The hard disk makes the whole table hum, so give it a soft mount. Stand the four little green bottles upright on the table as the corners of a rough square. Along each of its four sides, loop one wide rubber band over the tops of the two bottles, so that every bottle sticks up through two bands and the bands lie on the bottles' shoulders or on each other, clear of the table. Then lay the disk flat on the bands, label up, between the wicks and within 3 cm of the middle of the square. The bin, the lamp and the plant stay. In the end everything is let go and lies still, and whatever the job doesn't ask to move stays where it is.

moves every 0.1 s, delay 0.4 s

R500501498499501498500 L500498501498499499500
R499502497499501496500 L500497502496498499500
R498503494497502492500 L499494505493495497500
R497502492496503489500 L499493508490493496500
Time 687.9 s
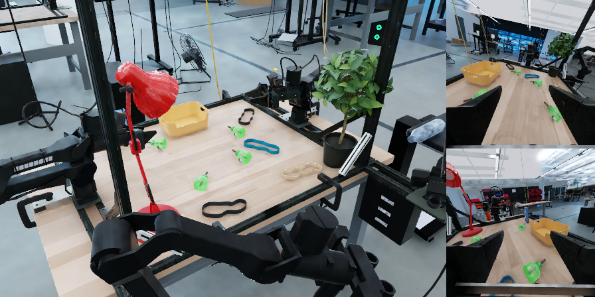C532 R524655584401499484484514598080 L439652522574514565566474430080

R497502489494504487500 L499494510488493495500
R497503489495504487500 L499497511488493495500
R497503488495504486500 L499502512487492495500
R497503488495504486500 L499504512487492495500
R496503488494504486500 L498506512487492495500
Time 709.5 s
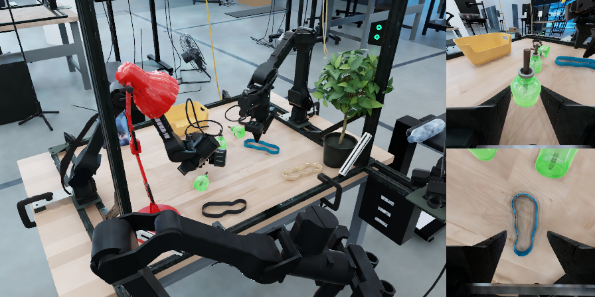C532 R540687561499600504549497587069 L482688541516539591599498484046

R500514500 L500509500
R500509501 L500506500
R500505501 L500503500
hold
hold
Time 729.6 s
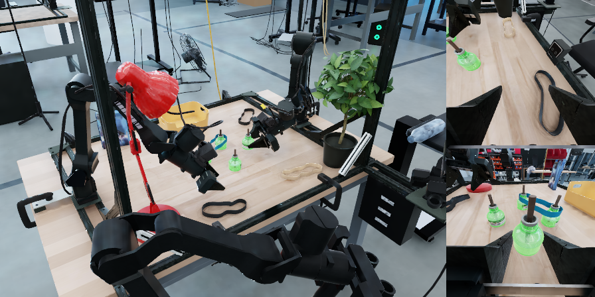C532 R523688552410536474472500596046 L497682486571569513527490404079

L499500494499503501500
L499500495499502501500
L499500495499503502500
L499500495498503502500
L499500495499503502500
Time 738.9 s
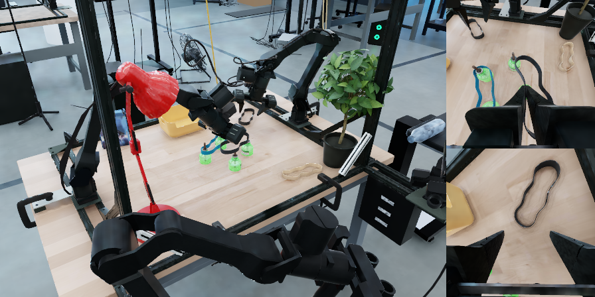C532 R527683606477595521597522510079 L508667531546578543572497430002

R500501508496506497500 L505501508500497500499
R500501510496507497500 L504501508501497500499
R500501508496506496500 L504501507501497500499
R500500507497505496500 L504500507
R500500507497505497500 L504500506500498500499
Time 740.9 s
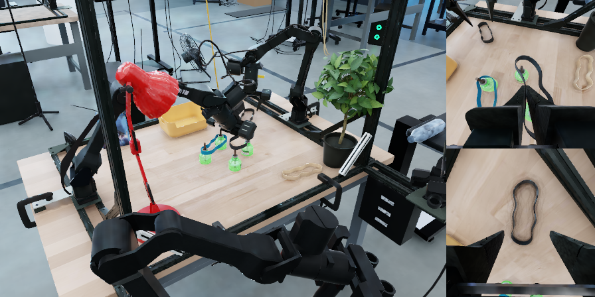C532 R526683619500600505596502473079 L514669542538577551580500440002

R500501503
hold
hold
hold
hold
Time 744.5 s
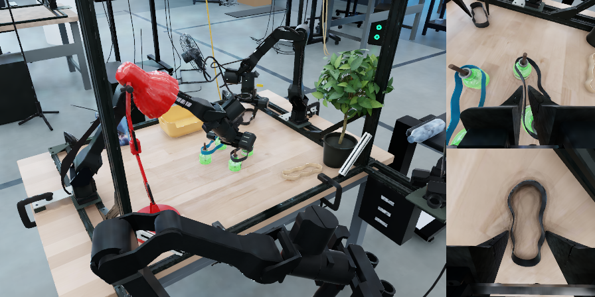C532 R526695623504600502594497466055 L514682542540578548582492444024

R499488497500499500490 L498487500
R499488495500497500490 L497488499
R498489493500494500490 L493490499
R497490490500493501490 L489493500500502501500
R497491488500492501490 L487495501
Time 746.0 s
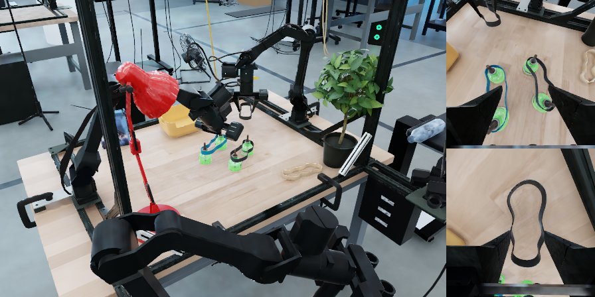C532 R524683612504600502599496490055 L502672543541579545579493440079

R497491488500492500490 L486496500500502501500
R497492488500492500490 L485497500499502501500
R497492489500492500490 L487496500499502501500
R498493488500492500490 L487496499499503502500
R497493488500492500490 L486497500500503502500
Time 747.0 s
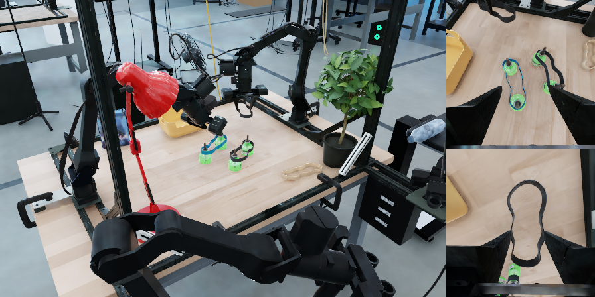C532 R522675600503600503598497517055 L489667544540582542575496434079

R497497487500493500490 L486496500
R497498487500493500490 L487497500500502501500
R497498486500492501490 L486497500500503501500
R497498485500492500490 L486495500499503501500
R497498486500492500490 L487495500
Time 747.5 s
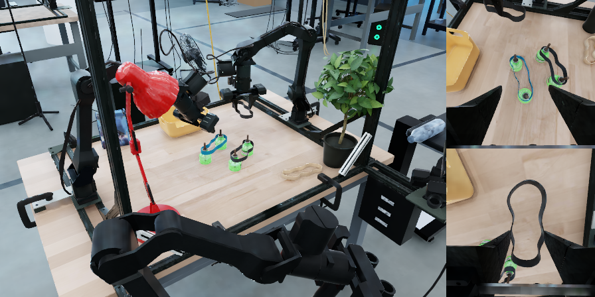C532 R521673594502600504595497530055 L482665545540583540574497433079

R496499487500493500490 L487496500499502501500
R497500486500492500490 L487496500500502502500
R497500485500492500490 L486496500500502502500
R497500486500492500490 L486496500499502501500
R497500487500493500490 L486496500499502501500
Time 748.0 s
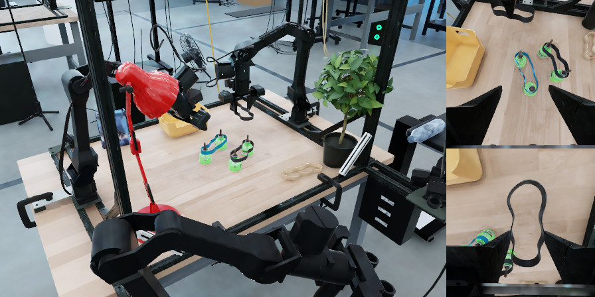C532 R520672588501600504591497541055 L476663545540583538572497431079

R497500486500493500490 L486496500499502501500
R497500485500492500490 L486496500500502501500
R497500486500492500490 L487496500500502501500
R496499487500492500490 L487496500500503501500
R496500486500493500490 L486496500499502502500
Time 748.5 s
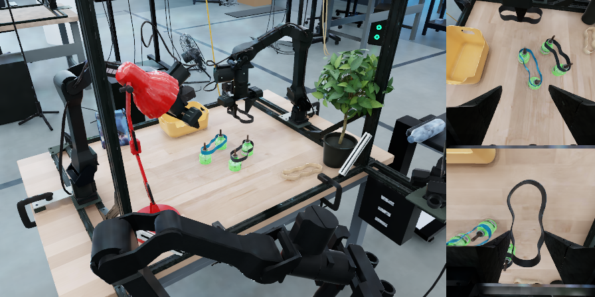C532 R519672580501600504584497554055 L469660545540585536569498428079

R497500485500492500490 L486495500499502502500
R497500486500492500490 L487495499
R497499486500492501490 L487495500500502500500
R496499486500492501490 L486496500500503501500
R497499485500492500490 L486496500499503501500
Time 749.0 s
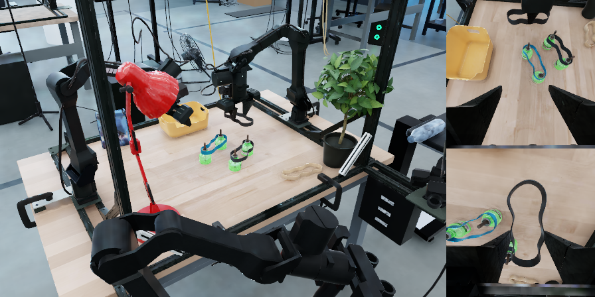C532 R518672574501600504577497564055 L462658546539586534567499426079

R496499486500493500490 L487495500499502501500
R497500487500493500490 L487495500499502501500
R496500486500493500490 L487495500
R496499486500492500490 L487495500500502501500
R497499486500492500490 L487496500500502502500
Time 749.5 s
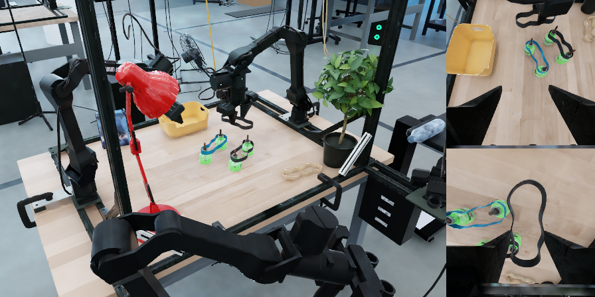C532 R517672567500600504566497575055 L455655546539587532564499423079

R497500487500492500490 L487496500499503502500
R497500487500493500490 L486495501
R497500486500493500490 L486495501500502500500
R498499487500493500490 L487496501500502501500
R498499490500495500490 L487497501
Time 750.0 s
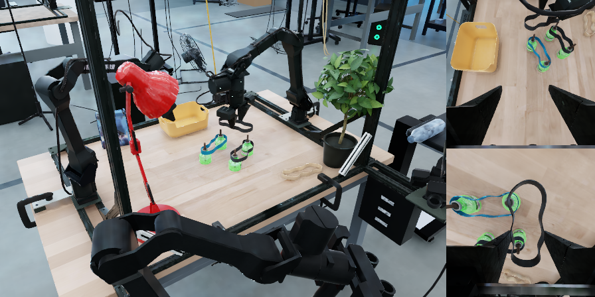C532 R515672561499600504557497582055 L449653547538587530562500421079

R498500493500497500490 L487497501499502501500
R499500497 L486498502
L486499503500502501500
L486499503500503501500
L486500503499503501500
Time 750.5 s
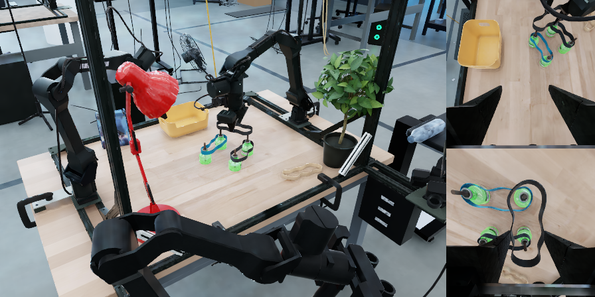C532 R514672555499600504547497588055 L441651548538588528559500420079

L486500503499502501500
L487501503500502501500
L487500503500502501500
L487501504499502501500
L486501504499502501500
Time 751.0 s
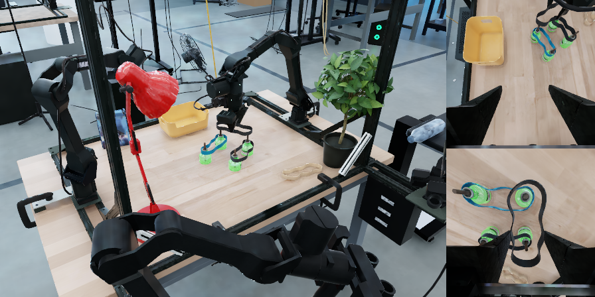C532 R514672555499600504547497588055 L434650549538589526556500417079

L487501504500502501500
L487501504500502501500
L487501504499502501500
L486502504499502501500
L488501504500502501500
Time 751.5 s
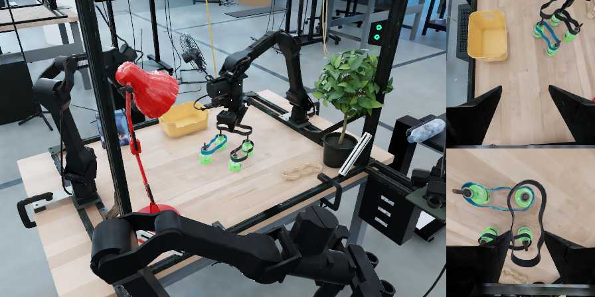C532 R514672555499600504547497588055 L428650551537590524554501416079

L488501504500502501500
L487501504499502501500
L486501504499502501500
L487501504499502501500
L486502504500502501500
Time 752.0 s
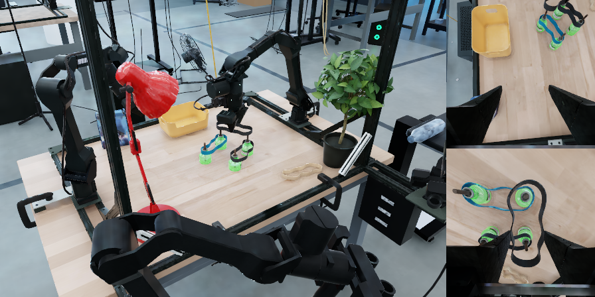C532 R514672555499600504547497588055 L421651554536590523551501414079

L486501504500502501500
L486501504500503501500
L488501504
L488501504499502501500
L488501504
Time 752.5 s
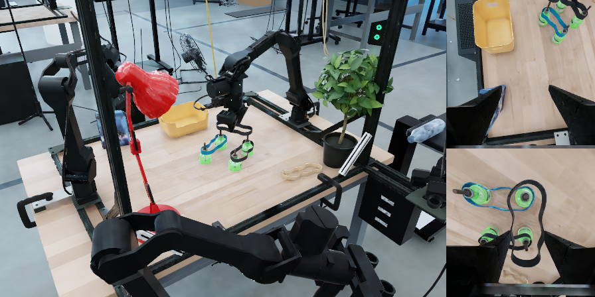C532 R514672555499600504547497588055 L413651556535591521548502412079

L486501504499501501500
L486501505500502501500
L486501505500502501500
L486501504499502501500
L487501504499502501500
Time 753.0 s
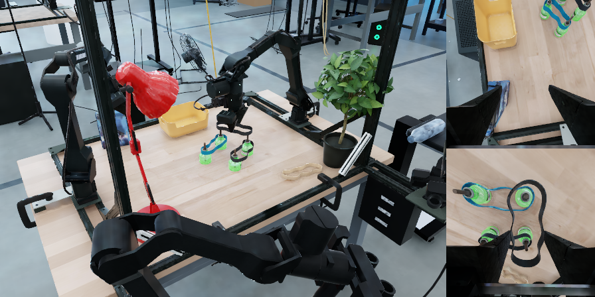C532 R514672555499600504547497588055 L407652558534592519546501411079

L488501504500502501500
L488501504500502501500
L487501504499502501500
L487501504
L486501504500502501500
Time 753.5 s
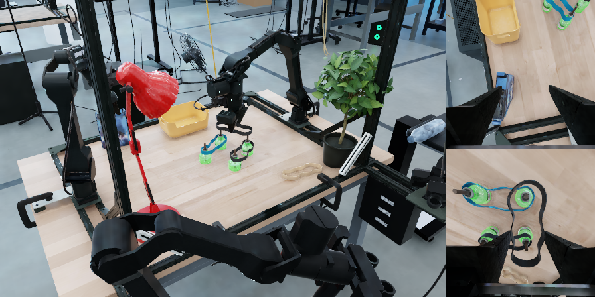C532 R514672555499600504547497588055 L400652560533593517542502409079

L485501505500502501500
L487501505499502501500
L488501504499502501500
L489501503
L492501502
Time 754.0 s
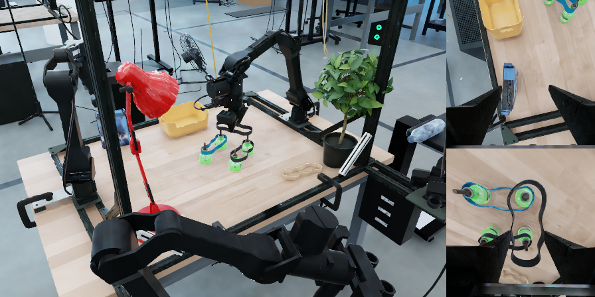C532 R514672555499600504547497588055 L393653563533593516539502408079

L493501502500501501500
L493501502
L493500503500502501500
L493500503
L494500502
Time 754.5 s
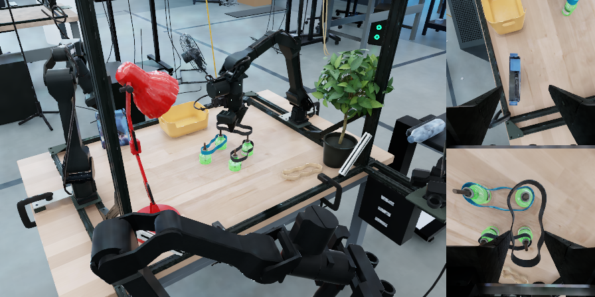C532 R514672555499600504547497588055 L388653564532594515537502407079

L494501501
L495501501499501500500
L496500501
L496500502
L496500502
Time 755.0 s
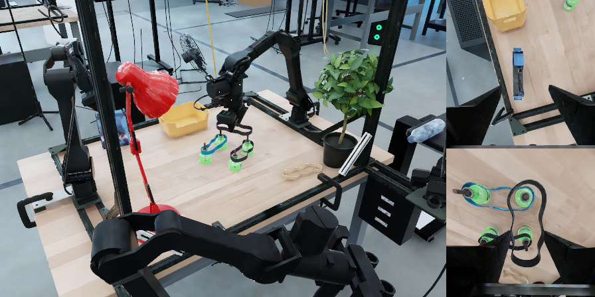C532 R514672555499600504547497588055 L384654566531594514535503407079

L496500501500501501500
L497500501
L496500501
L496500501
L496500502
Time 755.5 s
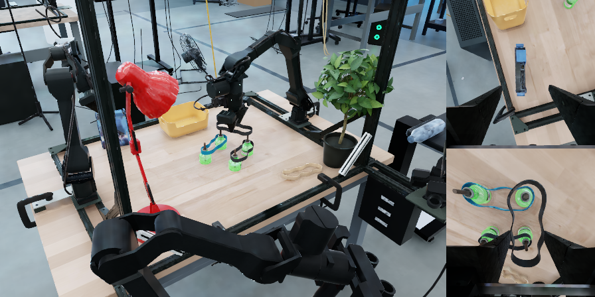C532 R514672555499600504547497588055 L382654566531594513534502406079

hold
L498501501
L497501501499501500500
L498500501
hold
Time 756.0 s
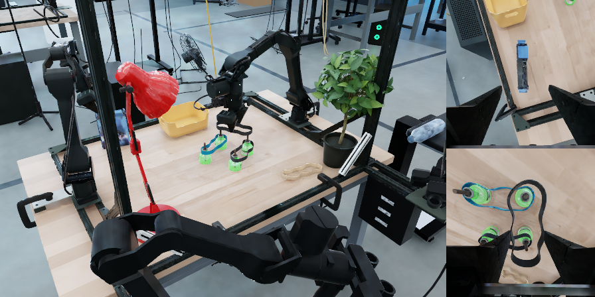C532 R514672555499600504547497588055 L380654567530594513534502406079

hold
hold
hold
hold
hold
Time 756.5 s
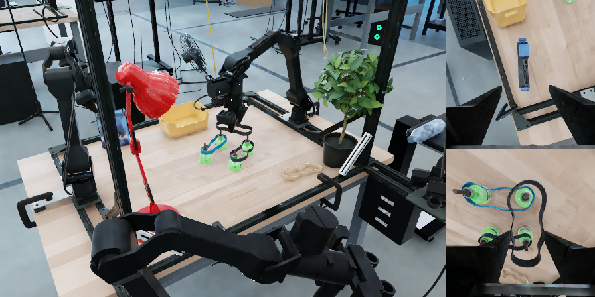C532 R514672555499600504547497588055 L380654567530594512533502405079

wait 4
R500507500499500500490
R499512500
R500515500498500500490
R499515500
R500513500
R500510500
R500510500
R500508500
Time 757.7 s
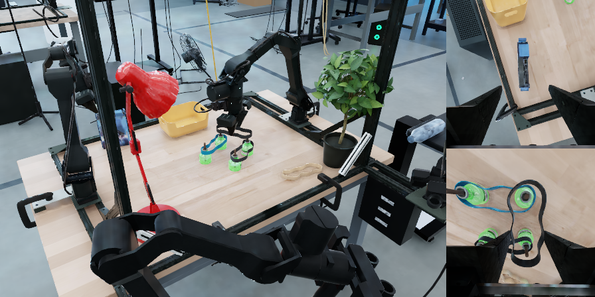C532 R514676555499600502547499588055 L380654567530594512533502405079

R499504500
R500502500
hold
R500501500500500500519
R500500500500500500519
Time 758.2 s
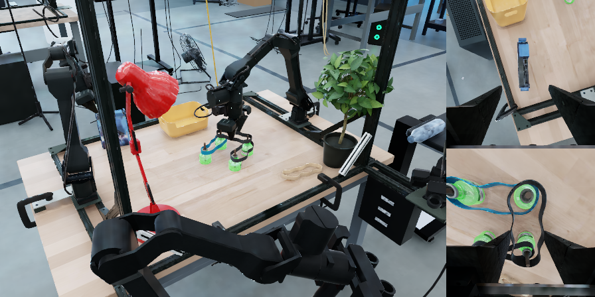C532 R514681555499600502548499588055 L380654567530594512533502405079

R500500500500500500515
hold
hold
hold
hold
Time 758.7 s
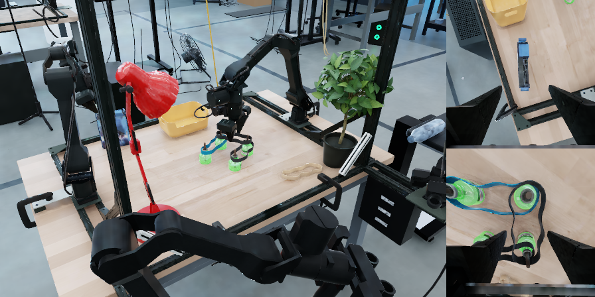C532 R514681555499600502548499588072 L380654567530594512533502405079

R501493499
R503486498
R509476493499497500500
R516470489500496500500
R520475486500494500507
R520481486500494499507
R516489488500493499500
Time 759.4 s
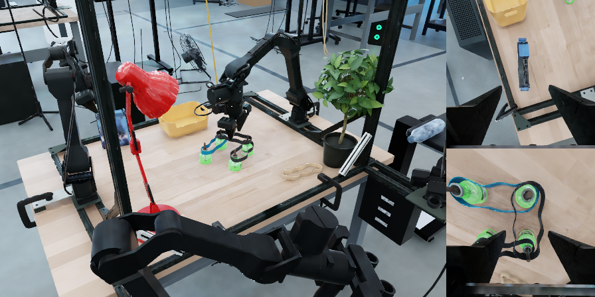C532 R515677555499600502547499588073 L380654567530594512533502405079

R512492491500493499500
R511496493500493499500
R511497492500493499500
R511499492500492499500
R512501491500492499500
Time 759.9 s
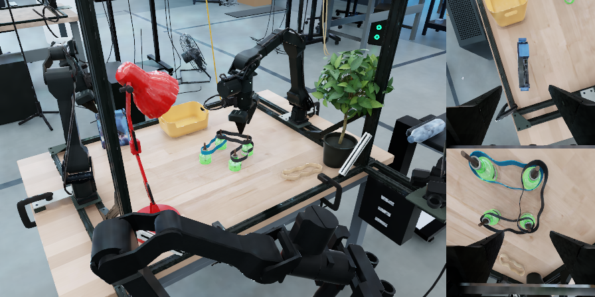C532 R524668548500600502536498593079 L380654567530594512533502405079

R512502491501492499500
R511502493501493499500
R511502493500493499500
R511504492500493499500
R511504491500493499500
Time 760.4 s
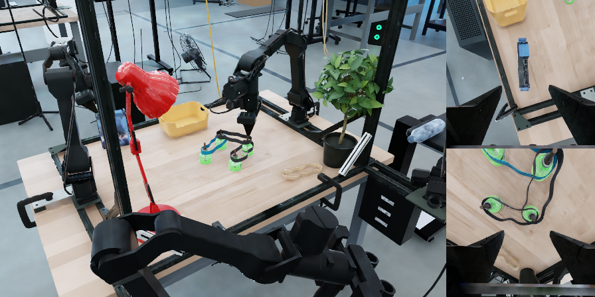C532 R529667545501600502525497597079 L380654567530594512533502405079

R510504492500493499500
R510504493500493499500
R511505492500493499500
R512505492501492499500
R510504493501493499500
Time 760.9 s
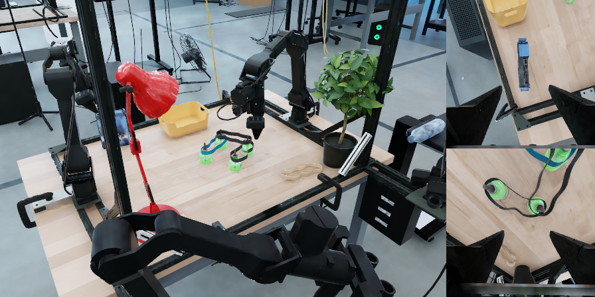C532 R535669542503600503513497599079 L380654567530594512533502405079

R510504492500493499500
R511504492500493499500
R512505492500492499500
R510505493500493499500
R510504492500493499500
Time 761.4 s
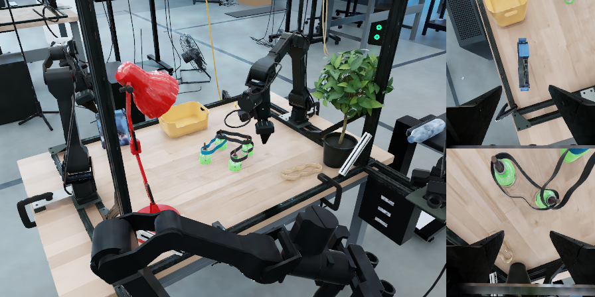C532 R541671538504600504500496600079 L380654567530594512533502405079

R511505492500493499500
R512504491500492499500
R510505493501493499500
R510504492500493499500
R511504492500493499500
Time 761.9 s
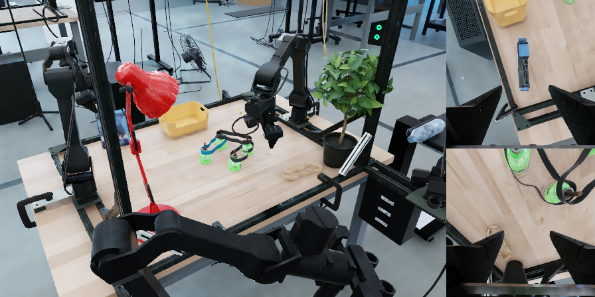C532 R547674535506600505486496599079 L380654567530594512533502405079

R511504492500493499500
R510505492500493499500
R510504492500493498500
R511504492501493498500
R512504492501492499500
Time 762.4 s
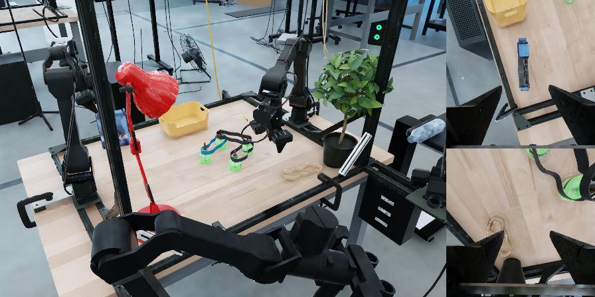C532 R552676531507600507474495597079 L380654567530594512533502405079

R510504493500493500500
R509504493500494499500
R508504493500494499500
R508503494500494499500
R507502495500495500500
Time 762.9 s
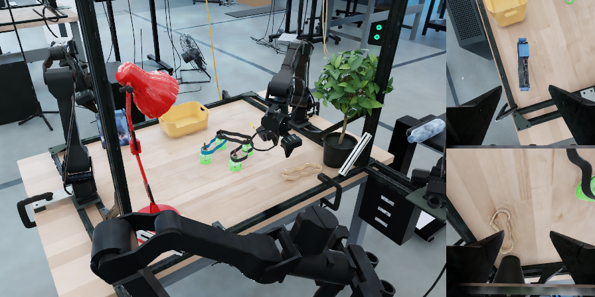C532 R557678528508599508463496593079 L380654567530594512533502405079

R507503496500496499500
R506502496500496499500
R503501497
R503501497500498500500
R503501497500498500500
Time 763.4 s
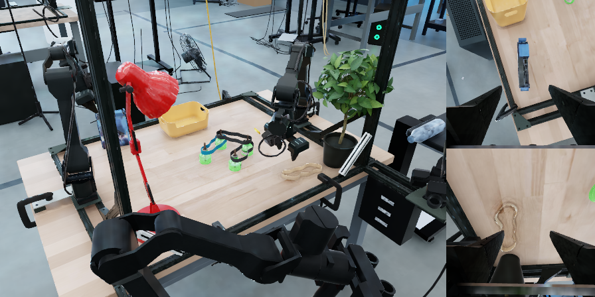C532 R561680525509599509454496589079 L380654567530594512533502405079

R504502496500497500500
R504501497500497500500
R503501497
R503501497500498500500
R503501497500498499500
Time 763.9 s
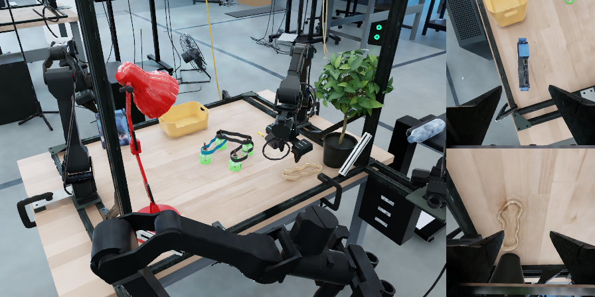C532 R563681524509599509451497587079 L380654567530594512533502405079

R503501498500497499500
R503501498
R503501497500498500500
R503501497500498500500
R502501498
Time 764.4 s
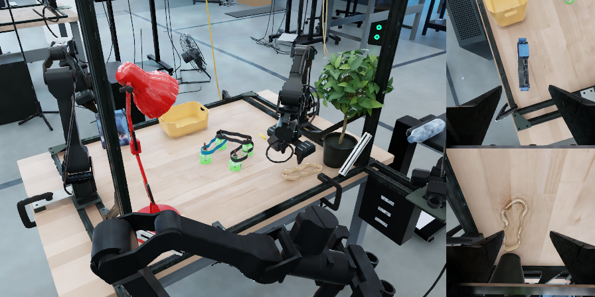C532 R564681523510599510447497585079 L380654567530594512533502405079

R503501498500498500500
R503501498
R502501498500498500500
hold
hold
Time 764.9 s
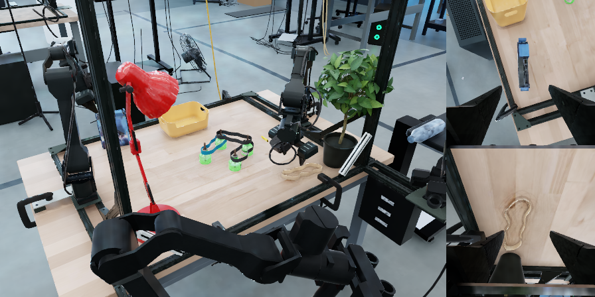C532 R566682522510599510444497583079 L380654567530594512533502405079

hold
hold
R501505501500500500460
R501511501500500500460
R502515502500500499472
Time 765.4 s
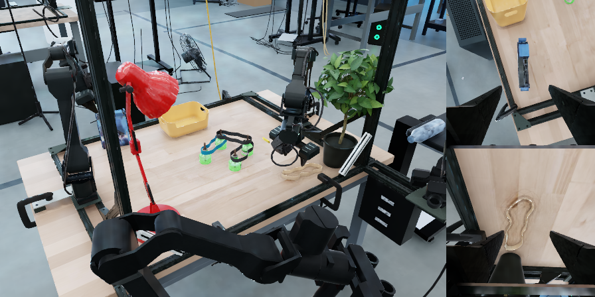C532 R566682521510599510443497582079 L380654567530594512533502405079

R501515501500500499476
R501515502500499500483
R501515502500500500490
R501514501
R502514501
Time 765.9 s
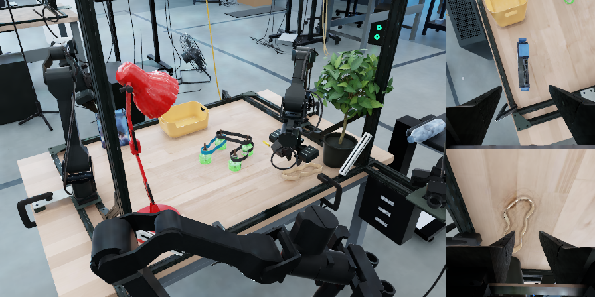C532 R567687522510599511443497582034 L380654567530594512533502405079

R501509500
R501506501
hold
hold
R500500500500500500475
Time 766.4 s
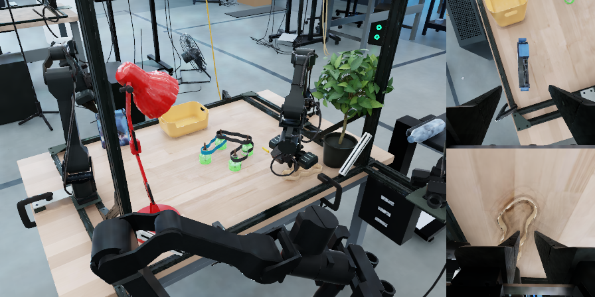C532 R567694523510599510442497582024 L380654567530594512533502405079

R500500500500500500475
R500500500500500500487
hold
hold
hold
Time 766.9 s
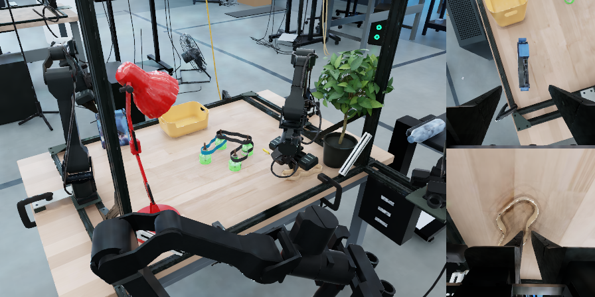C532 R567694523510599510442497582008 L380654567530594512533502405079

R498493500500499500498
R495486501500498500498
R484476502500493501498
R475469503500489501498
R465467504500484501498
R460469505500482501498
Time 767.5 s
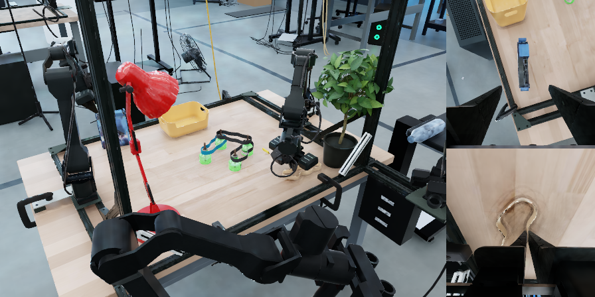C532 R566692523510599510442498581002 L380654567530594512533502405079

R464474505501481501498
R471480504501480501498
R479487502501480500498
R484491502501480500498
R487494502500481501498
